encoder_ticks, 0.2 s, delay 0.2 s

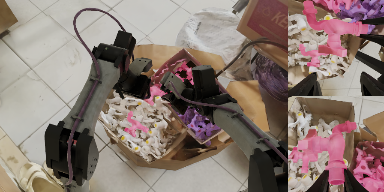R joints 15 94 58 -14 -30 -35, 376 -42 501, 40 62 -67, 86 -51 4, 16. L joints -18 112 105 -75 22 6, 361 47 550, 0 -40 -92, -42 -83 36, 51. Camera 10 50 1299, 42 -2 -91, -2 -100 1
2216,3120,2709,1884,1708,1654,16,1843,3327,3242,1191,2302,2113,51

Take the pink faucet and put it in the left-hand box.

2207,3062,2652,1944,1641,1597,0,1842,3329,3251,1196,2324,2108,52
